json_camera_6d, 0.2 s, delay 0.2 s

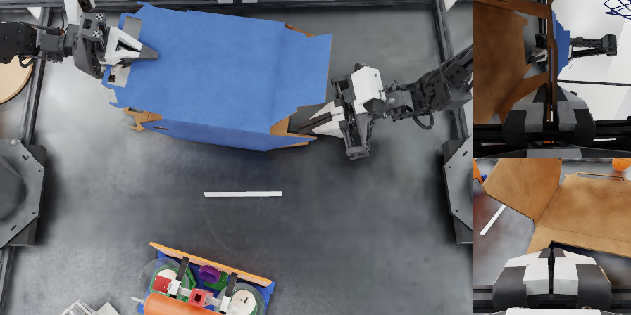R 129 -55 810, -90 23 37, -11 -94 31, 0. L -149 -177 740, 99 11 9, 12 -29 -95, 2. Camera 781, -2 -30 -95
{"right": {"position": [0.129, -0.055, 0.810], "rotation": [-0.420, -0.235, -0.877, -0.112, -0.945, 0.307], "gripper": 0.000}, "left": {"position": [-0.149, -0.177, 0.740], "rotation": [0.075, -0.950, 0.302, 0.121, -0.292, -0.949], "gripper": 0.002}}

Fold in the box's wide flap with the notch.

{"right": {"position": [0.127, -0.044, 0.807], "rotation": [-0.415, -0.237, -0.878, -0.110, -0.945, 0.307], "gripper": 0.000}, "left": {"position": [-0.150, -0.177, 0.740], "rotation": [0.076, -0.950, 0.303, 0.121, -0.292, -0.949], "gripper": 0.000}}
